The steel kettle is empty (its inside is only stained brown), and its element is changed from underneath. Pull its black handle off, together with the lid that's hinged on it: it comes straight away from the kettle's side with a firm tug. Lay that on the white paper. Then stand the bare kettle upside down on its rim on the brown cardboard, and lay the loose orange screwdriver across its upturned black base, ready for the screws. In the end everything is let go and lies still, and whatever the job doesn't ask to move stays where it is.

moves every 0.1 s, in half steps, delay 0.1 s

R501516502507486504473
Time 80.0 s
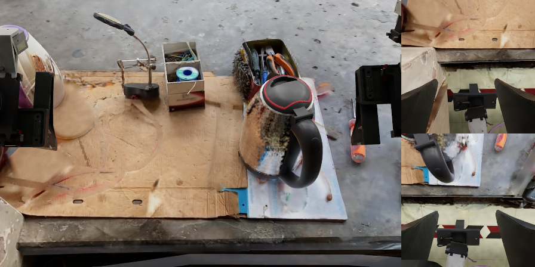C554 R567598323499583555600499502087 L431600320500588547600499501087

R501534502513472511473
R496544499519460516485
R488536495526452518500
R480532495532446518500
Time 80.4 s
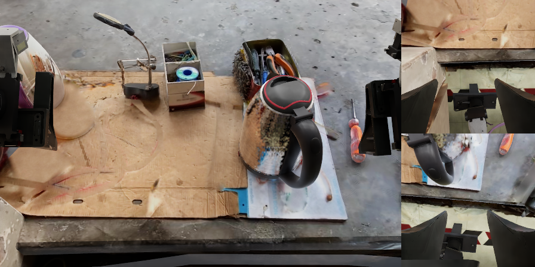C554 R569606325490581557599504511061 L431600320500588547600499501087

R478534495536444517500
R475536498536444519500
R475536498538444519500
R473536501541446520500
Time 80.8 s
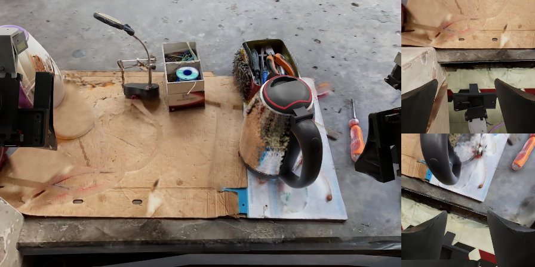C554 R569616324470572562594511533061 L431600320500588547600499501087

R471536501544446519500
R470536504546448519500
R469538506548448518500
R470538510548452518500
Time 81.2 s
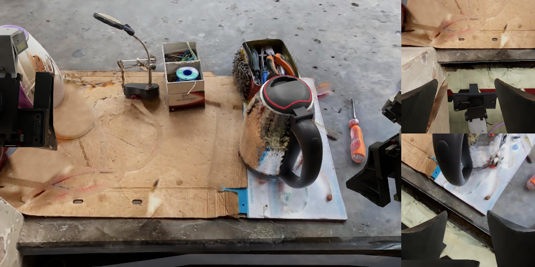C554 R567626323448559563582514555061 L431600320500588547600499501087

R473538514546458517500
R477526514543466513500
R481516513540474510500
R484510510536480509500
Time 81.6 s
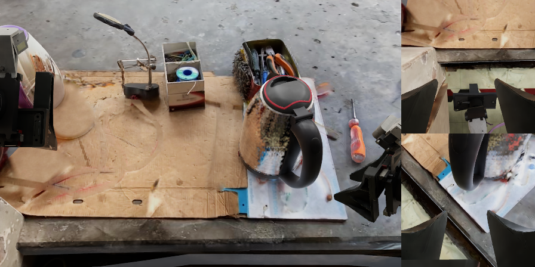C554 R563635324432544559569511572061 L431600320500588547600499501087

R486508510529486509500
R490504509525488508500
R490504509523490508500
R491504506521492509500
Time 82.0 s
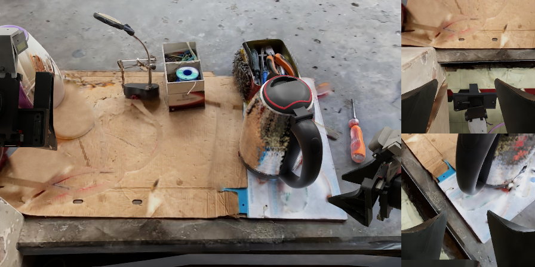C554 R561638324427537557563504578061 L431600320500588547600499501087

R491506505517494510500
R491502505517494510500
R493498504513496509500
R495494503510498508500
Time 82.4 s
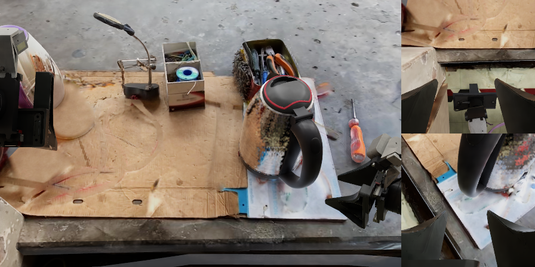C554 R560641325423532556559500581061 L431600320500588547600499501087

R497490503508500506500
R496490501506502507500
R496490501504502507500
R496490501505502509500
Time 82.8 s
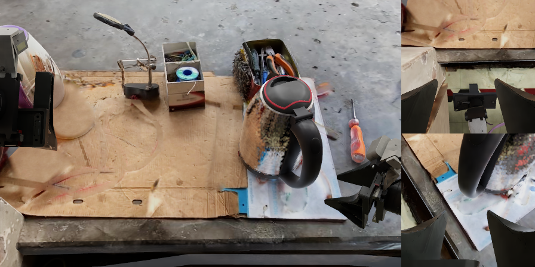C554 R560640325423531556558498581061 L431600320500588547600499501087

R496492501504502507500
R498494501
hold
hold
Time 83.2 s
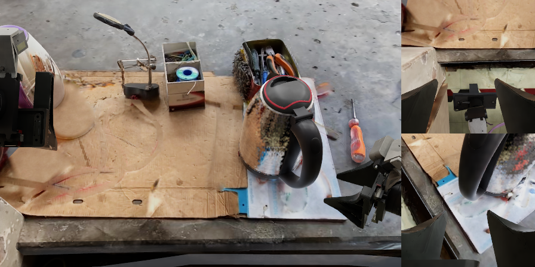C554 R560639325423528557559499581061 L431600320500588547600499501087

hold
hold
hold
R481510515502490501500 L512520513504496484477
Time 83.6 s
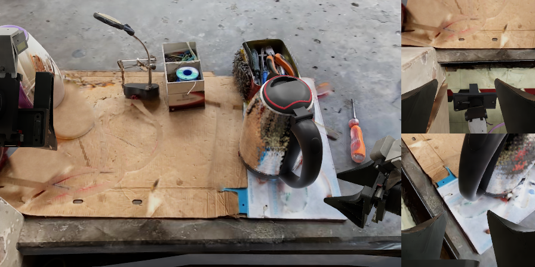C554 R559639325423527557559499581061 L431600320500588547600499501087

R461518533504482507500 L525538524508490469477
R447524541505478509500 L536548528513486455488
R440520539503480510500 L547542521515484448500
R440514531498488509500 L552532517519484445500
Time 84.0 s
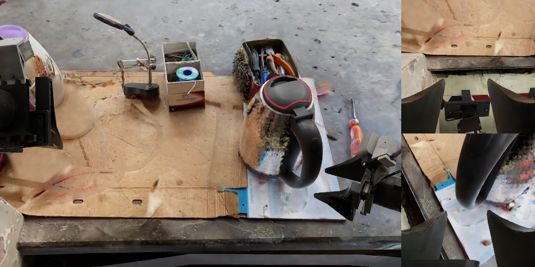C554 R555642330418524551552495585061 L432609326509587549599487505065

R438514525492492510500 L556528516520484443500
R452508507485498512500 L556528514517486440500
R470496496483500513500 L555528512517486440500
R486490493488502507467 L555526512516488438500
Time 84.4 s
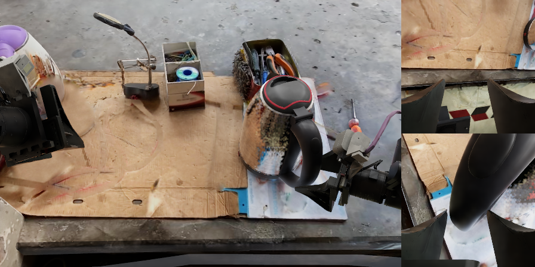C554 R547646335415522548548495588061 L437618331524577559592463511065

R489488499497500503467 L554524510515488438500
R490488501498498501481 L554522508515490438500
R490488501500498500495 L552522507512490437500
R468488498502496499495 L549524504510490437500
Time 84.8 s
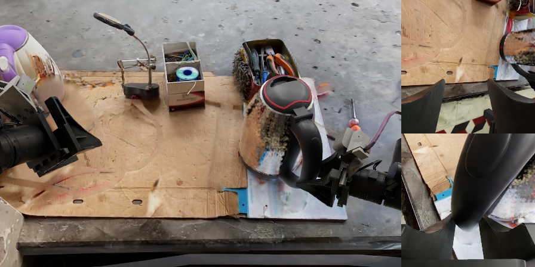C554 R547646334415522548549500587033 L444627336540560570576436512065

R449490495502494499495 L544526503508492436500
R431490491499494502505 L542526501505492434500
R427494490495494505500 L538528502503494435500
R428498492491496506500 L535534499498494432500
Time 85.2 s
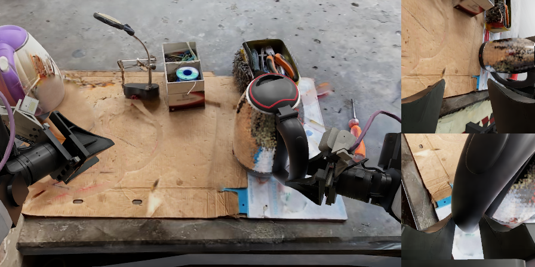C554 R538644335414521546546493589033 L448632340549538579556417505065

R428504494487496506500 L532544498492496432500
R432510500485498504500 L528546490485496429500
R433514505484498502500 L527542486485498429500
R437518511484500500500 L525534479483498430500
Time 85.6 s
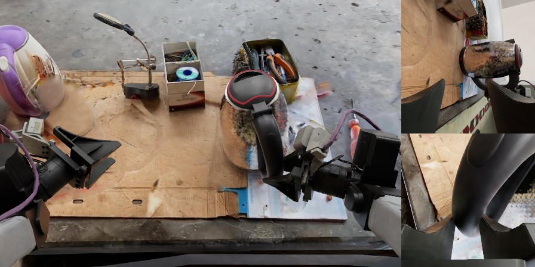C554 R527642335412518543542493590033 L450638341554519582533406501065

R438520517485500500500 L526532472481500430500
R465528516485504498490 L520520476480502447500
R490534515486510495490 L514514484478504464500
R507532517490512492469 L510498491487504481500
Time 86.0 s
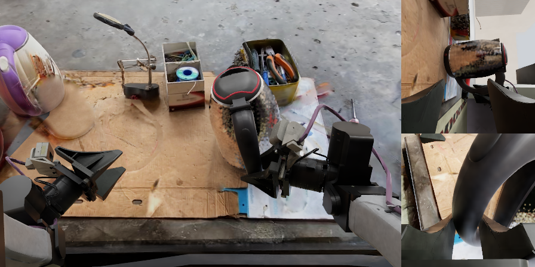C554 R517641335409517537537497593031 L452643339555507583506400504065

R509532516494512491470 L509492494495504491500
R509532516494510491470 L509494494498504494500
R509532516494510491490 L509496494
R509530516495510491490 L507496494
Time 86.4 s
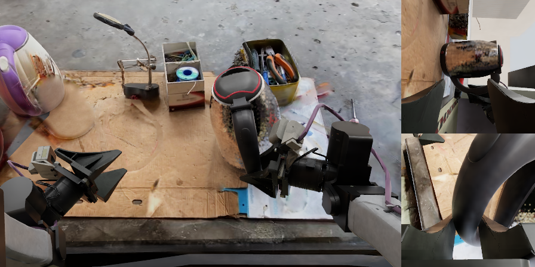C554 R517641335409517537537499593031 L452643339555507583500400508065

R503516512499510490490 L505498497
R498498507503512489490 L503500497
R488486501507512488490
R480478495508512490490
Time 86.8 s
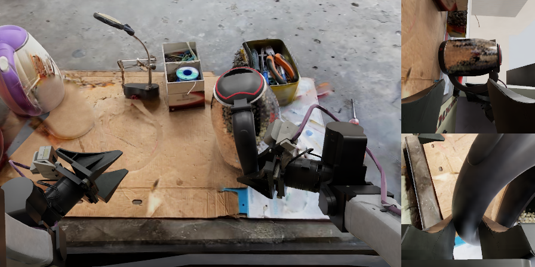C554 R515642335409519537537499593030 L453643338556506582499400508065

R473478491509508494490
R470476489508506498490
R470476487506504500490
R478476487505500503490
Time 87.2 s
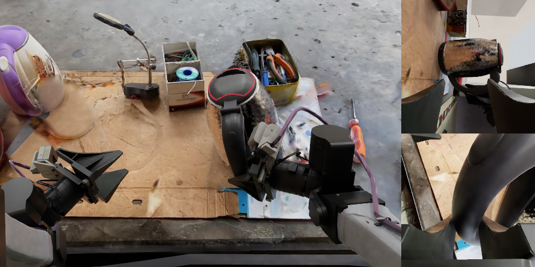C554 R510642334413524542542496590030 L453642338556506582499400508065

R480474487505498505490
R479474485505496505490
R476474481505494505490
R474472480505492505490
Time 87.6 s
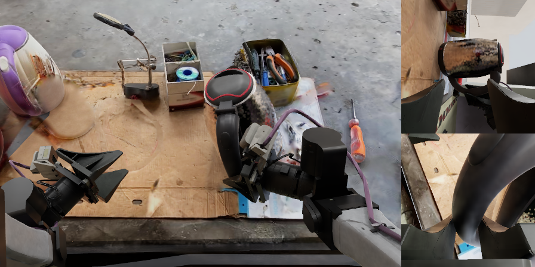C554 R508642334414526545545495589030 L453642338556506582499400508065

R474472480506490507490
R473470478506490509490
R475470478506490509490
R480470478506490509490
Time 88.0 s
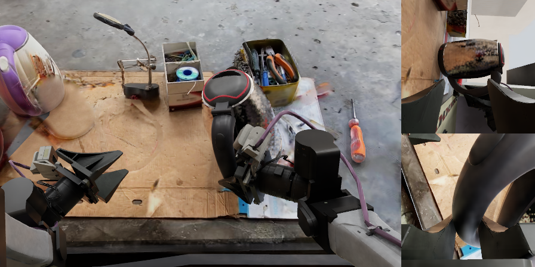C554 R506642333415526546546495589029 L453643338556506582499400508065

R483468482506490509490
R485468481506488509490
R487468481506488509490
R487468481506488509490
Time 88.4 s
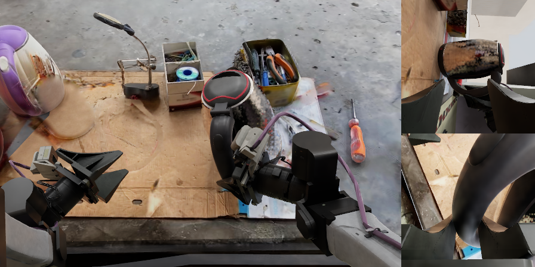C554 R505642333415526546547495588029 L453643338556506582499400508065

R487468481506488509490
R487468483506488507490
R489472489508488506490
R490474494509490504490
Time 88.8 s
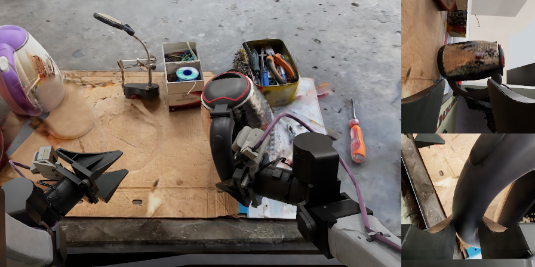C554 R505641331414525544545498589029 L453643338556506582499400508065

R494478502511494501490
R500482506510498499490
R503484510510500499490
R503486512510502497490
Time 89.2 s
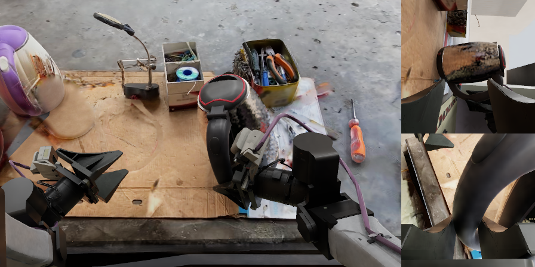C554 R503640329411523540541499591029 L453643338556506582499400508065

R504486514510502497490
R504486514510502497490
R504488514510504497490
R504488514510504497490
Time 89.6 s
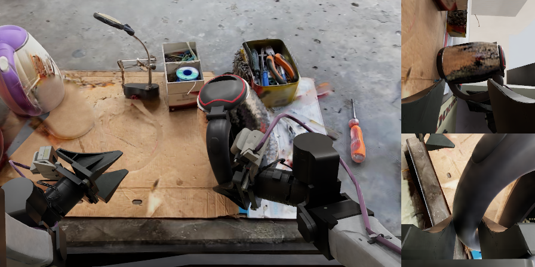C554 R503640329411523540541499591029 L453643338556506582500400508065

R504488514508504498490
R503488512508502498490
R501490510506502500490
R500490508
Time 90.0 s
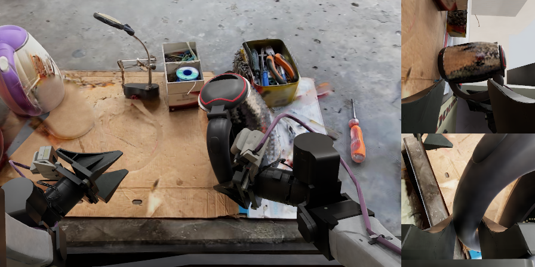C554 R503640329412523541541497591029 L453643338556506582500400508065

R500490508
R500492506
R499494504
R501496502
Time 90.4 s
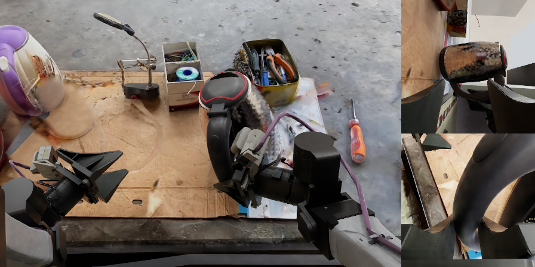C554 R503639330412523542542495591029 L453643338556506582500400508065

hold
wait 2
R498502499501508504490 L531498498500504500500
R493506498503518510490 L561498496500508500500
R496516493500516508490 L551498497
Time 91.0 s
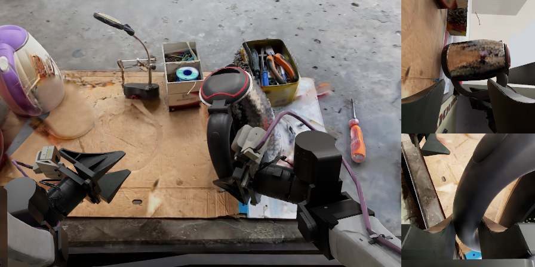C554 R503634333413516546545489589029 L458643337560507580500400508065

R498542478488520507490 L548494502502502499500
R500562475482524509490 L557492503502500499500
R503558479483520507490 L546494502
R504552484485524506490 L548494502499500498500
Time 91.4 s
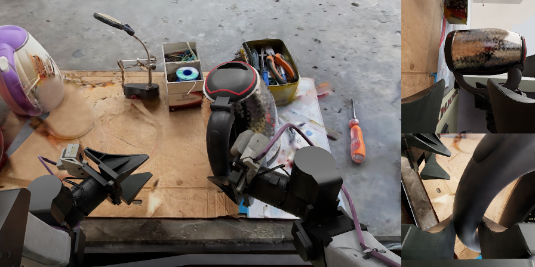C554 R501635330415509552551490585029 L469643336565507576502400508065

R503548487490528509490 L555490504499500498500
R503548489491524505490 L545490505
R508556490486524504490 L541488508501498498500
R510562491486526504490 L540488510501496498500
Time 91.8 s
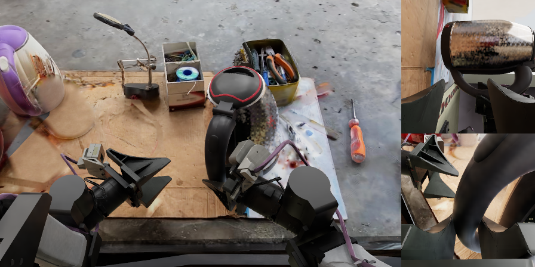C554 R500634329419503558558490581029 L477644335567507574503400508065

R510564491488526503490 L546488510501498498500
R512568493484520500490 L527486516
R516572491481518499490 L520486520501496496500
R516570490483516498490 L520486520
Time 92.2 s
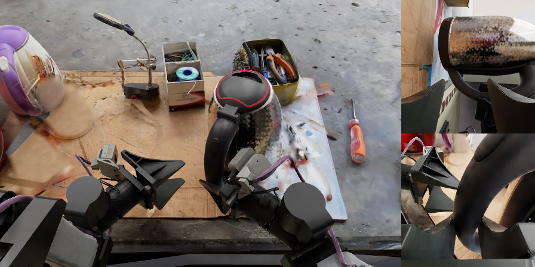C554 R499635329424496565565491576029 L484644333568508573504400508065

R513566486485514498490 L524486519
R513566486484512496490 L521484517501498496500
R513566486484512496490 L517484518
R513564486486510495490 L515484519
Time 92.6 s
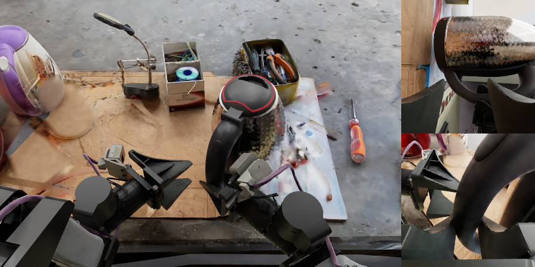C554 R499635329427493568568492573029 L488644333569508572504400507065

R513564486486510495490 L517486518499498496500
R513564486484510496490 L517488518
R512566484484508494490 L513486517
R514564484483506492490 L507486517
